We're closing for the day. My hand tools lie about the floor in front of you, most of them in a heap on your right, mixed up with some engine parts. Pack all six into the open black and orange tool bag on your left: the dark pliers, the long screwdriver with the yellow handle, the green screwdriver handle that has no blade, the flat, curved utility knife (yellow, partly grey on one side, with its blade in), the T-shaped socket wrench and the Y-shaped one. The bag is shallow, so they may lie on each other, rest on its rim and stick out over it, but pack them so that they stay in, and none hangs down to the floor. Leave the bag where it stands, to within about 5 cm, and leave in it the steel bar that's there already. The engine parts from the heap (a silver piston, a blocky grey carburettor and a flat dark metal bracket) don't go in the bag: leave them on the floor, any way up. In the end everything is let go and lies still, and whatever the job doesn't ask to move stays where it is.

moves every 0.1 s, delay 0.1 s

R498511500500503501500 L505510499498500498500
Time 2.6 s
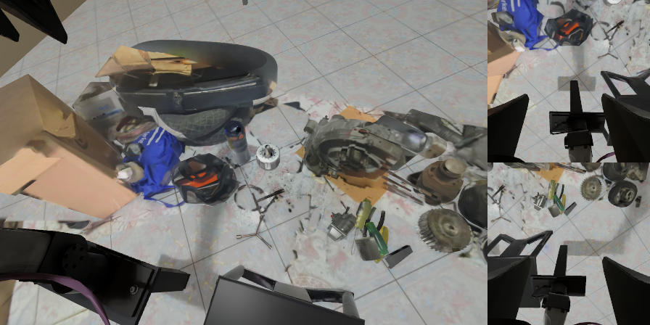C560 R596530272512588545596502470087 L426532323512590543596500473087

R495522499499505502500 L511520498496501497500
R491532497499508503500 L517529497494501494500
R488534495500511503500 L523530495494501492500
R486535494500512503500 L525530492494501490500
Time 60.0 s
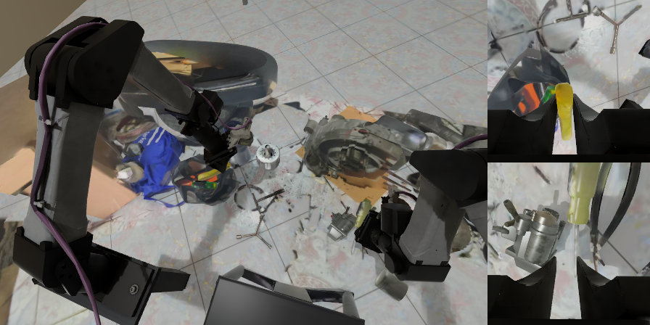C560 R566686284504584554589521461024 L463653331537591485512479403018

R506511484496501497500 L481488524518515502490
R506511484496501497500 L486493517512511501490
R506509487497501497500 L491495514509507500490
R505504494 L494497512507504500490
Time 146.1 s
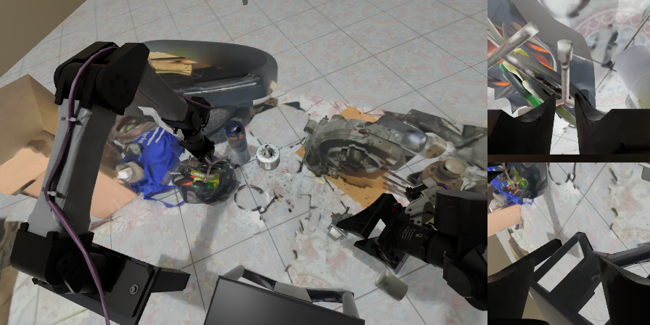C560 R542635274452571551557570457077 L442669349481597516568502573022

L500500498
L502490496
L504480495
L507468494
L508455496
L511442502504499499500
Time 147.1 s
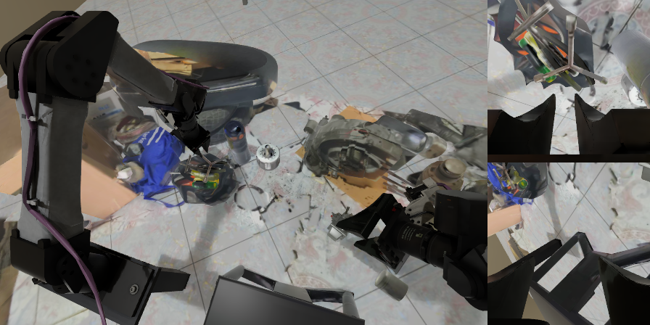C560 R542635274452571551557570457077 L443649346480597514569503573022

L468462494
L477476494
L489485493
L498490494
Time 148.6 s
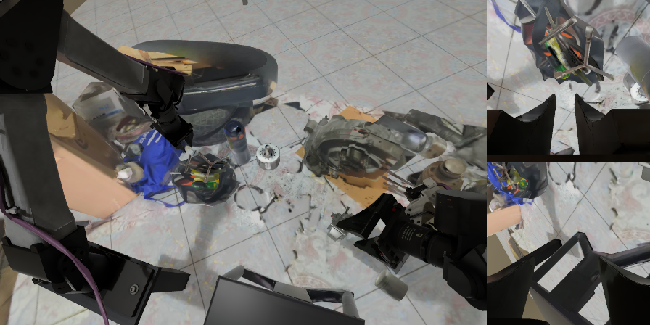C560 R542635274452571551557570457077 L434638345480597515568503574022

L500498499
L500500498
L500500498
L500500498
L500500498
L500500498
hold
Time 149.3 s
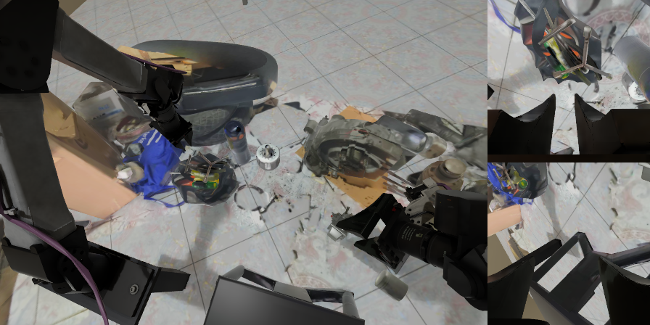C560 R542635274452571551557570457077 L434637345480597515568502574022

hold
hold
hold
hold
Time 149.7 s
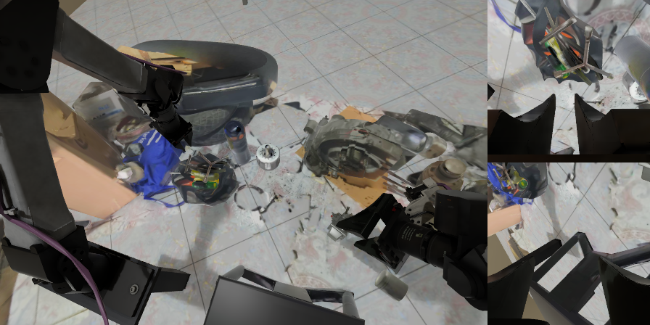C560 R542635274452571551557570457077 L434637344480597515568503574022

hold
hold
hold
hold
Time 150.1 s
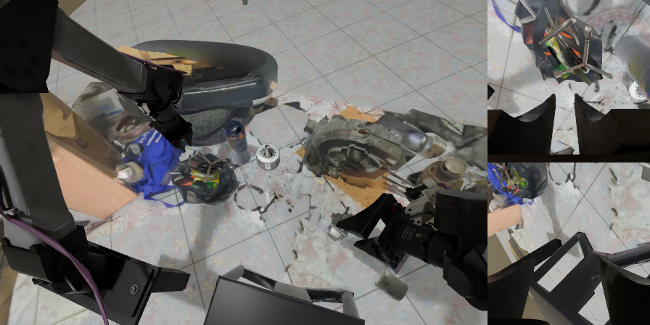C560 R542635274452571551557570457077 L434637344480597515568502574022

hold
hold
hold
hold
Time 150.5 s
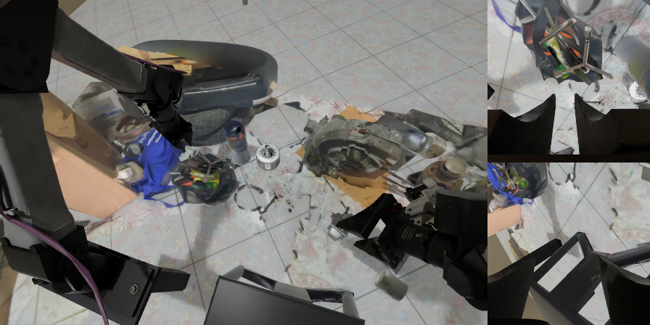C560 R542635274452571551557570457077 L434637344480597515568502574022

done
